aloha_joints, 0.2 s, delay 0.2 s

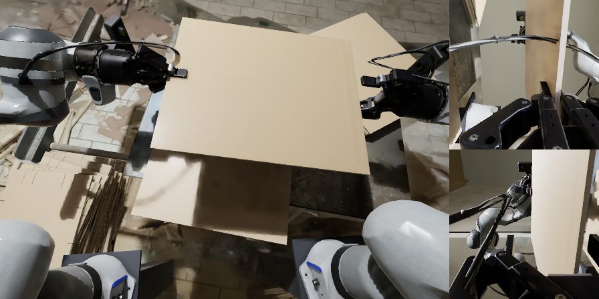R joints -60 8 18 -144 61 77 117, 365 -308 262, 18 98 1, 0 1 -100, 80. L joints -108 -41 108 -136 -55 114 -131, 430 63 260, -18 -98 0, 0 0 100, 7. Camera 76 2 676, 38 -5 -92, -6 -100 3
[-1.883, -0.712, 1.877, -2.367, -0.964, 1.982, -2.292, 0.08, -1.050, 0.139, 0.308, -2.505, 1.057, 1.337, 2.049, 0.92]

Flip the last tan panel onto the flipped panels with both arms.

[-1.873, -0.710, 1.881, -2.378, -0.959, 1.978, -2.283, 0.00, -1.088, 0.189, 0.265, -2.429, 0.980, 1.295, 2.055, 0.92]
